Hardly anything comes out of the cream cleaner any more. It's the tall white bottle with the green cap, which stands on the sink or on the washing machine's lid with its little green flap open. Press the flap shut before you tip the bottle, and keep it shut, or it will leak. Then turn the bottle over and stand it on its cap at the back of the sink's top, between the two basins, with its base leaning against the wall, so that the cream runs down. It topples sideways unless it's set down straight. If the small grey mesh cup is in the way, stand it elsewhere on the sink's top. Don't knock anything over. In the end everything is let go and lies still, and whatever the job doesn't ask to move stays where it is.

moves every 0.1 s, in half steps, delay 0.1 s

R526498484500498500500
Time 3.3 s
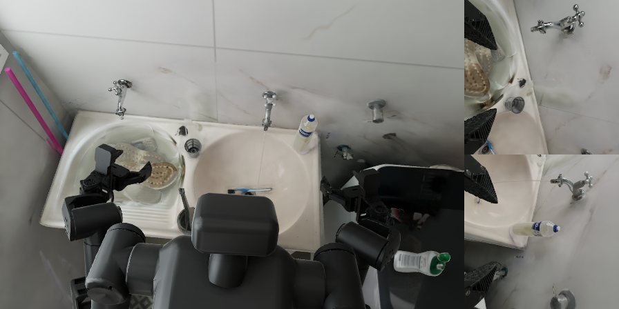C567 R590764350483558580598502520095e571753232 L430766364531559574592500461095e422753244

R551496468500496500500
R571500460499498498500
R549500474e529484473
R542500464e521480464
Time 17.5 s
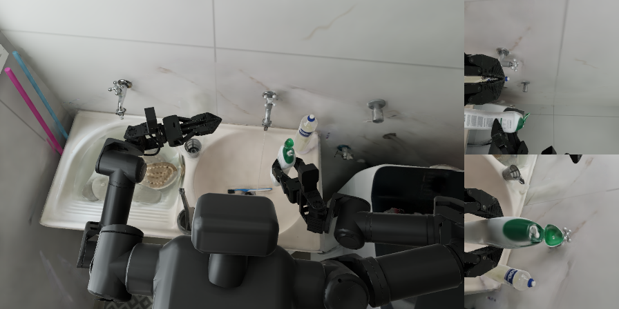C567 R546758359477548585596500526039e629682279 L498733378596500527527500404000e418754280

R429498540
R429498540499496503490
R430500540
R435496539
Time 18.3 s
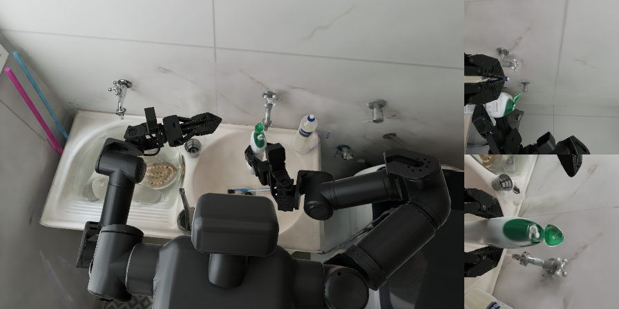C567 R524760373475550583596500529039e612682308 L498733378596500527527500404000e418754280

R471494518
R478494514
R482494512
R483494511
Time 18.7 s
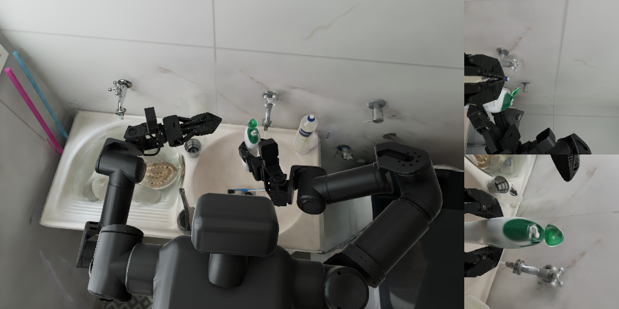C567 R520760375474550583596500530039e609682312 L498733378596500527527500404000e418754280

R485494510
R487494509
R487494509
R487494509
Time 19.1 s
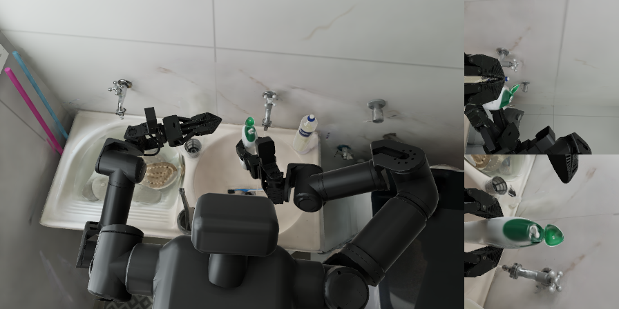C567 R519761377474550583596500530039e607682313 L498733378596500527527500404000e418754280

R489492506
R493492504
R495494503
R496494505
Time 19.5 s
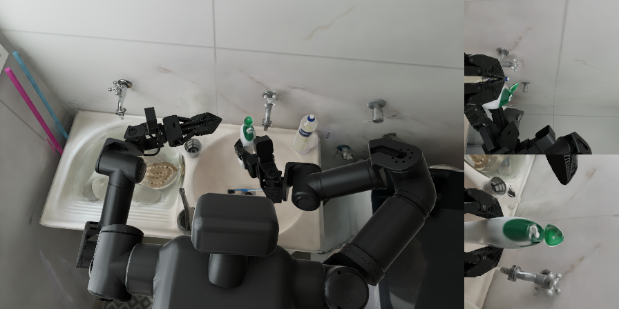C567 R518761377474550583595500530039e606682314 L498733378596500527527500404000e418754280

R496494505
R495492503
R496496502e506506494
Re506506494
hold
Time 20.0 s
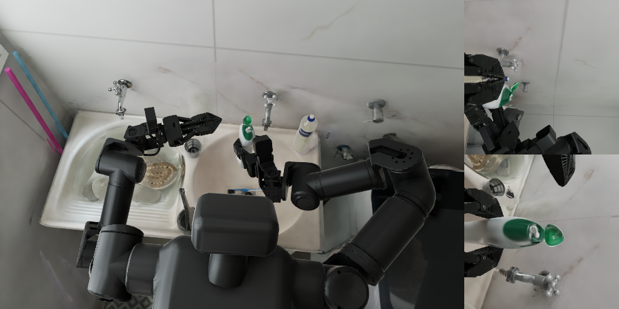C567 R517760378474550583595501530039e606683314 L498733378596500527527500404000e418754280

hold
hold
L525502516
L550504534
L540496524
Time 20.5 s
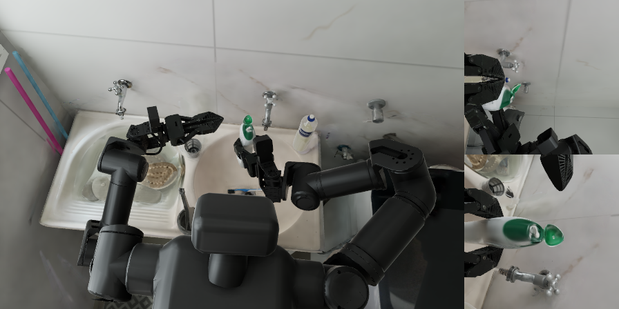C567 R517760378474549583596501529039e606683314 L501735381596501527527500404000e419754281

L540494524
L552500533
L543496520
L544492515e508494523
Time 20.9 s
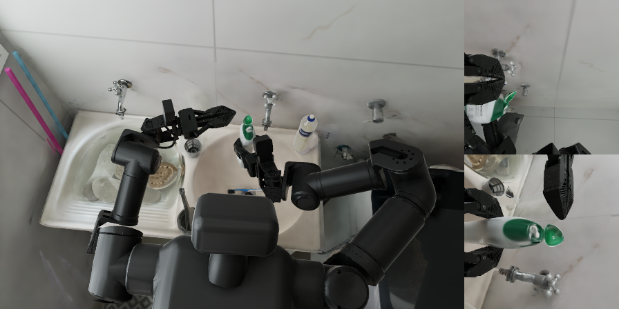C567 R517760378474549583596501529039e606683314 L510735386596501527527500404000e424754288

L559494521e513494529
L546496509
L520486491
L506480481
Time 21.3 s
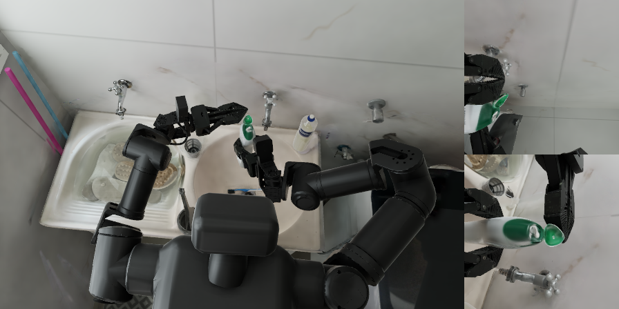C567 R517760378474549583596501529039e606683314 L518735388596501527527500404000e426753292

L507474471e480498488
L508474468e476498488
L511484462
L513490461
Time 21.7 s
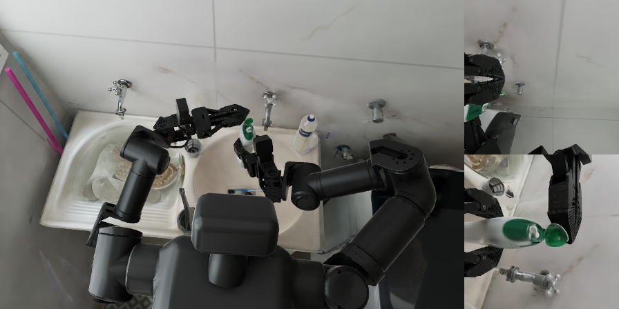C567 R517760378474549583596501529039e606684314 L519730384596500528528500404000e424753290

L510496472
L507498478
L507500478
L507500478
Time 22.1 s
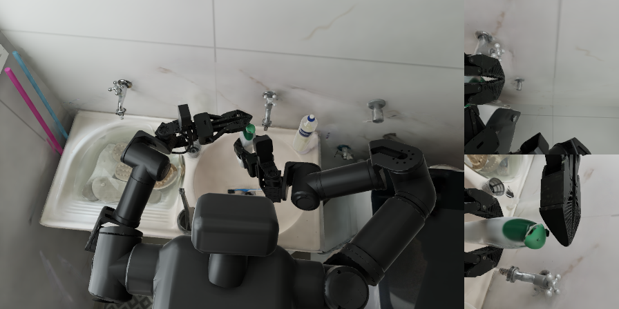C567 R517760378474549583596501529039e606684314 L521730378596500527527500404000e423753287

L506500481e487498489
L503500489e486498494
L503500489
L505498488
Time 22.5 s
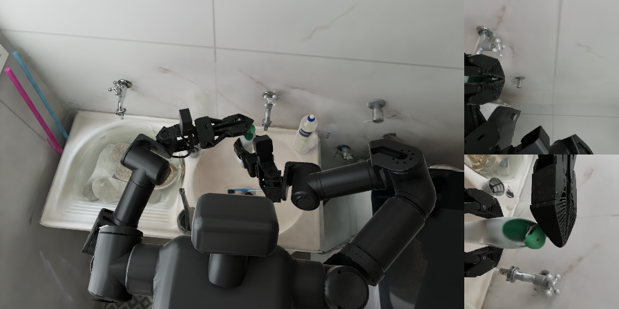C567 R517760378474549583596501529039e606684314 L522730375596500527527500404000e421754285

L504498486
L504498486
L502500490
L502500495
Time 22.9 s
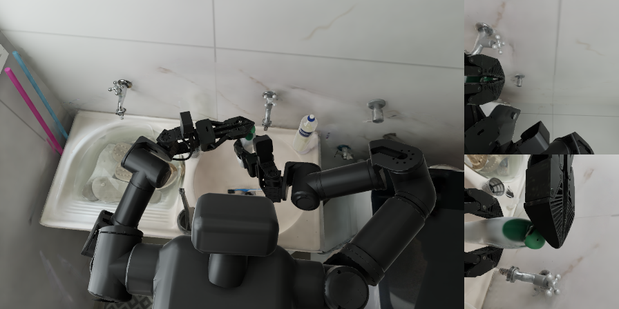C567 R517760378474549583596501529039e606684314 L523730373596500527527500404000e421754284

hold
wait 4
L500502500
L500506500
L500510500
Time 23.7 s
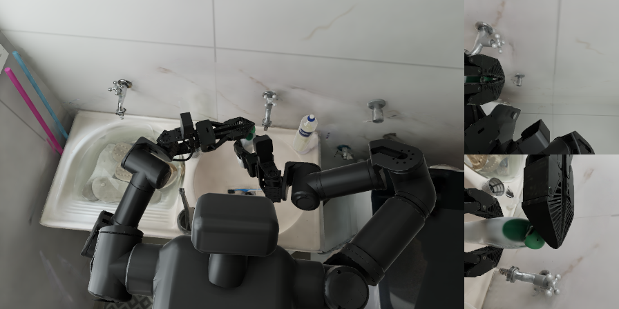C567 R517760378474549583596501529039e606684314 L523730373596500527527500404000e421754283

L500514500
L500514500
L500514500
L500516500
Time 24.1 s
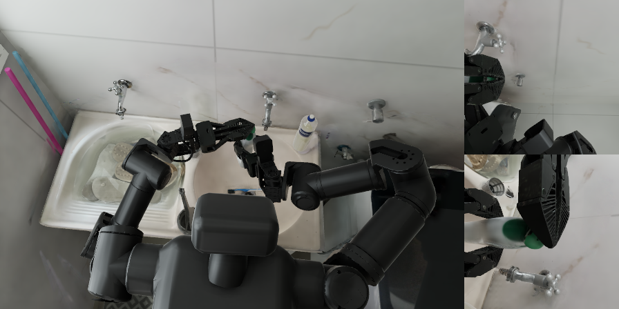C567 R517760378474549583596501529039e606684314 L523731373596500527527501404000e421754282

L500520500
L500500500500500500500
L500500500
hold
